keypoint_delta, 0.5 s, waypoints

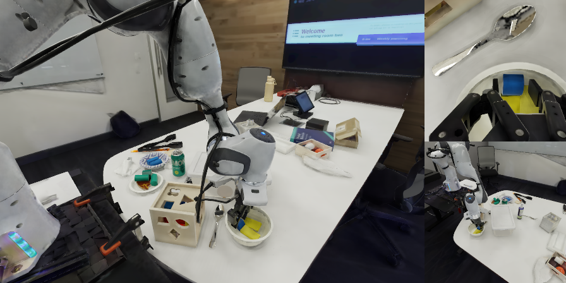R 83 553 504, -13 99 10, 69 2 72, 47. Camera 586, -1 44 90, 100 2 0

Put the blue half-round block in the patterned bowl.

R503504501506501505500498499
